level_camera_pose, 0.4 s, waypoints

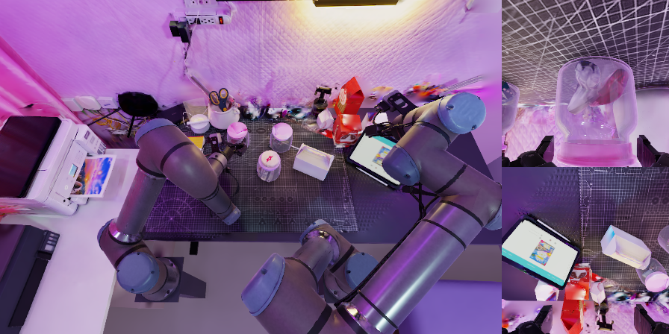R 389 654 467, 2 87 48, -100 1 3, 87. L -96 991 700, 34 33 88, -93 0 36, 87. Camera 1090, -2 88 48, 100 2 0
R597664367502587548400501503087 L476748425534533588407500536087

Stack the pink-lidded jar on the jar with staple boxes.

L478748430534533588407500536088
